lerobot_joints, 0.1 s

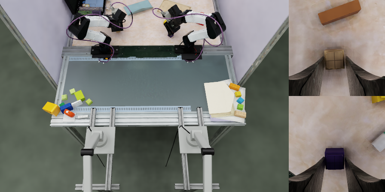R joints 41 50 22 -32 -1 -4, 139 -181 25, 36 35 -86, 71 -71 0, 33. L joints -45 50 16 -21 -33 -40, 191 218 21, 72 5 -69, 10 -99 4, 36. Camera -1045 17 1318, 45 0 -89, -1 -100 -1
{"right_j1.pos": 41.2, "right_j2.pos": 50.2, "right_j3.pos": 21.7, "right_j4.pos": -31.7, "right_j5.pos": -1.2, "right_j6.pos": -3.9, "right_grip.pos": 37, "left_j1.pos": -45.0, "left_j2.pos": 49.8, "left_j3.pos": 15.7, "left_j4.pos": -20.5, "left_j5.pos": -32.7, "left_j6.pos": -40.4, "left_grip.pos": 40}

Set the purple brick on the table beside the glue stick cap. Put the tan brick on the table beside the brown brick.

{"right_j1.pos": 40.9, "right_j2.pos": 50.2, "right_j3.pos": 21.7, "right_j4.pos": -31.7, "right_j5.pos": -1.6, "right_j6.pos": -4.6, "right_grip.pos": 63, "left_j1.pos": -44.6, "left_j2.pos": 49.5, "left_j3.pos": 15.6, "left_j4.pos": -20.6, "left_j5.pos": -32.5, "left_j6.pos": -40.1, "left_grip.pos": 68}
